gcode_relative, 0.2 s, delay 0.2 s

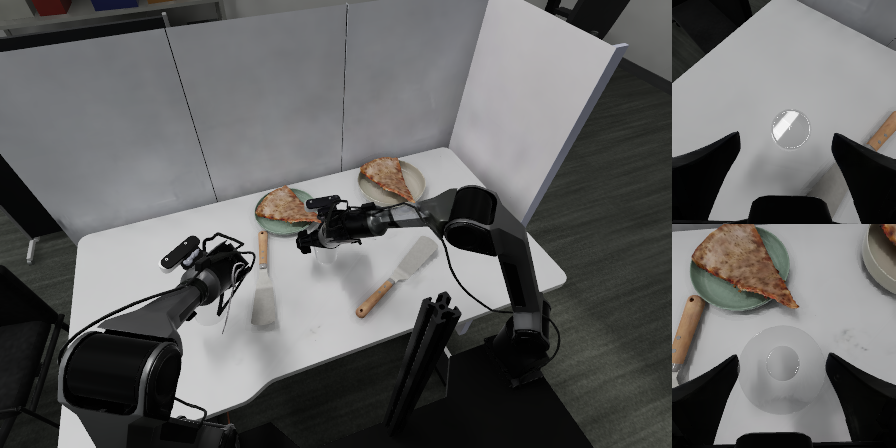R 387 -22 76, 57 -4 -82, -7 -100 0, 94. L 298 282 135, 45 36 -82, 62 -78 0, 99. Camera -201 155 822, 63 -22 -75, -33 -94 0

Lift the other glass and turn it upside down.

T1 G91 G1 X0.0 Y0.0 Z0.0 A0.0 B0.0 C0.0 S74.4
T2 G91 G1 X0.0 Y0.0 Z0.0 A0.0 B0.0 C0.0 S99.6
